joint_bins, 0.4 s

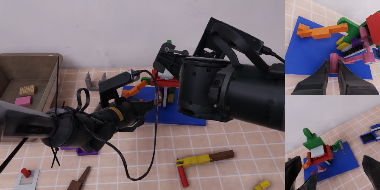R joints 52 97 -74 -59 56 109, 381 -80 222, 79 -13 -60, -36 -89 -28, 100. L joints -32 114 -54 -4 -24 -38, 424 35 61, 72 -42 -55, -9 -85 52, 14. Camera 14 18 543, 68 2 -73, -1 -100 -3

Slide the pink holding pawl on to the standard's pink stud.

128 128 128 128 128 128 255 126 123 135 123 128 128 0
